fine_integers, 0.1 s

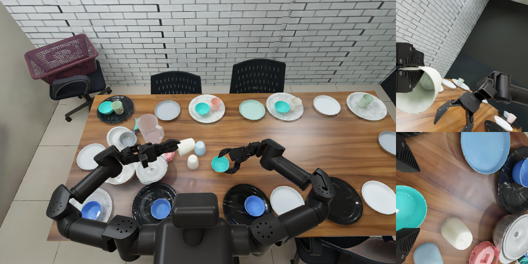R 422 -158 136, -3 57 -82, 92 34 21, 87. L 444 82 355, 38 -92 -8, -49 -13 -86, 5. Camera -89 -24 1273, 55 0 -84, -1 -100 -1
42155,-15764,13602,-14709,-22738,-6872,8709,44379,8229,35475,10035,-20110,20632,473

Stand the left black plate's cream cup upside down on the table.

42511,-11602,14892,-14703,-20376,-7003,8773,44382,8251,35457,10021,-20098,20634,0
